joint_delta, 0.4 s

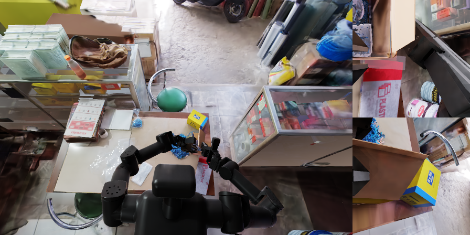R joints -1 -55 35 -120 -80 15 -36, 435 -189 168, 74 24 -63, 7 -95 -29, 0. L joints -45 11 -75 -65 18 16 -44, 412 -142 99, -10 -74 -66, -99 13 0, 18. Camera -13 -4 1361, 48 1 -88, 5 -100 2

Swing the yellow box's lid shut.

R432560523537541595488500 L468591496369547556497504
